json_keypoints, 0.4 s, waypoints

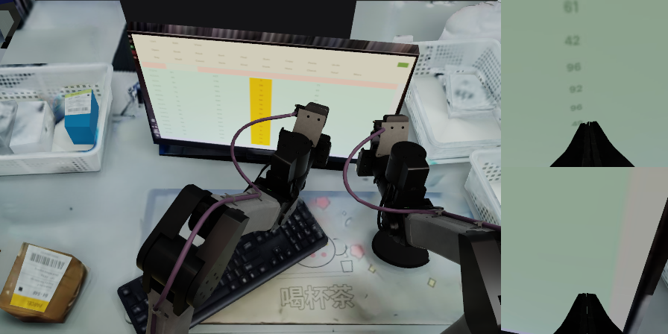R 456 -203 193, 98 0 -21, -1 -100 0, 0. L 479 -77 223, 91 -42 -5, -42 -91 1, 0. Camera -119 77 883, 59 -2 -81, -3 -100 0
{"right": {"points": [339.2, -202.3, 218.5, 456.5, -192.8, 192.8, 456.4, -212.8, 192.7]}, "left": {"points": [369.9, -26.6, 228.9, 474.6, -85.7, 222.7, 482.9, -67.5, 222.6]}}

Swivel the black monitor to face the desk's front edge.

{"right": {"points": [359.4, -210.3, 224.1, 477.7, -203.7, 202.6, 477.1, -223.7, 202.6]}, "left": {"points": [378.2, -29.5, 224.0, 482.7, -88.4, 214.0, 491.1, -70.2, 213.9]}}
